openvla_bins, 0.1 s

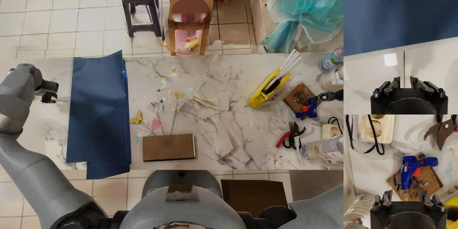R 689 -71 988, 3 5 100, -100 4 3, 59. L -607 -76 1123, -13 23 96, -12 96 -25, 23. Camera 1055, -4 -25 -97

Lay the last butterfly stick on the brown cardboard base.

128 128 128 128 128 128 149 128 128 129 128 128 128 60
